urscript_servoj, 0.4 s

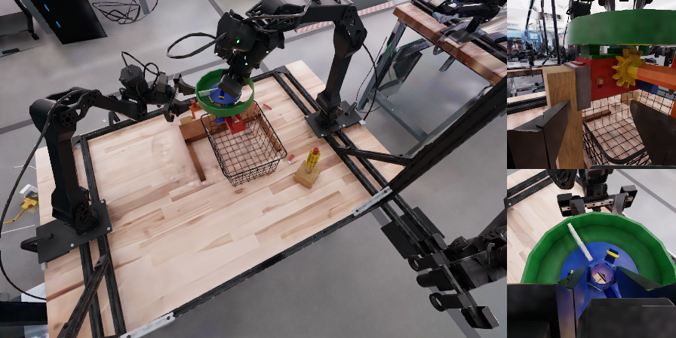R joints -2 93 103 -70 25 32, 85 -83 302, 42 44 -79, 75 -66 3, 27. L joints 41 122 66 63 71 -6, 180 -6 195, -51 -86 3, -86 51 0, 57. Camera -445 102 774, 44 -23 -87, -46 -89 1
servoj([-0.0313, 1.6156, 1.7964, -1.2210, 0.4294, 0.5628]) # right
rq_move(169) # right
servoj([0.7102, 2.1358, 1.1556, 1.1028, 1.2471, -0.1099]) # left
rq_move(72) # left

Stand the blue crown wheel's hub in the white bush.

servoj([-0.0321, 1.6066, 1.7636, -1.1969, 0.4287, 0.5617]) # right
rq_move(255) # right
rq_move(70) # left
